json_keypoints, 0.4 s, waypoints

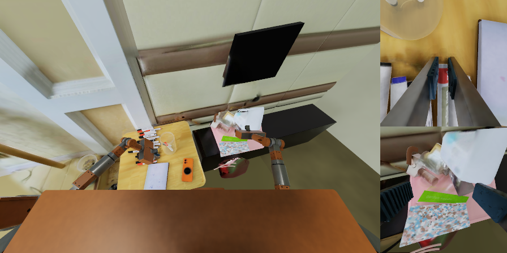R 596 -395 139, 73 -1 -68, -2 -100 -1, 88. L 451 234 19, 8 -47 -88, -99 -17 0, 12. Base. Camera 59 2 883, 62 -1 -79, 0 -100 1
{"right": {"points": [508.9, -394.4, 220.6, 597.4, -341.4, 138.8, 595.6, -449.4, 138.2]}, "left": {"points": [441.4, 290.5, 125.1, 435.2, 231.7, 19.5, 466.9, 237.2, 19.4]}, "base": [0.0, 0.0, 0.000]}

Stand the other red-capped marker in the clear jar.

{"right": {"points": [509.0, -394.0, 220.0, 597.6, -341.1, 138.4, 595.7, -449.1, 137.7]}, "left": {"points": [441.0, 305.0, 145.4, 441.2, 247.8, 39.4, 460.9, 251.1, 39.5]}}
